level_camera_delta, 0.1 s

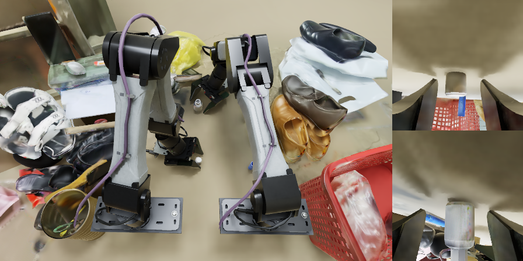R 4 716 531, -37 92 -12, 69 19 -70, 72. L -4 728 294, 34 94 -7, 19 0 98, 50. Camera 743, -1 87 49, 100 1 0

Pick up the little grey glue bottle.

R501500497499500500499 L500500500500500500499
